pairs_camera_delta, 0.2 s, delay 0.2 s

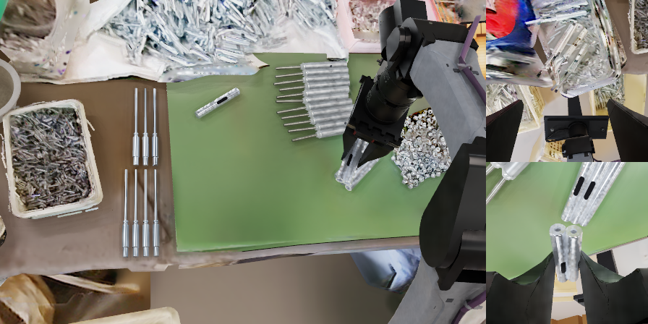R 172 -13 908, -16 40 90, 91 41 -2, 24. L -459 -35 545, -17 -7 98, 99 -1 17, 87. Camera 870, 17 -39 -91

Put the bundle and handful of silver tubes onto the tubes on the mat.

R: position x=+35 y=-4 z=+34 rotation rx=-3.5 ry=+7.7 rz=+17.9 grip=-11 | L: position x=+0 y=+0 z=+0 rotation rx=+0.1 ry=+0.0 rz=+0.0
